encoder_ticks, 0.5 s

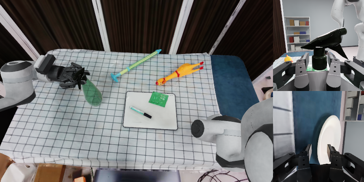R joints 7 21 -22 -147 -97 135 31, 372 -500 34, 6 -82 -57, 3 -57 82, 35. L joints 66 53 -50 -101 -41 88 83, 549 249 245, -12 -99 5, -99 12 -1, 41. Camera 183 -8 792, 49 3 -87, 6 -100 0
2126,2287,1798,373,944,3589,2400,35,2804,2653,1475,904,1586,3047,2994,41

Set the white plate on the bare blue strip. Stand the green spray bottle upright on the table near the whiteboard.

2196,2118,1874,366,1306,3586,2419,35,2803,2657,1475,906,1586,3047,2994,41
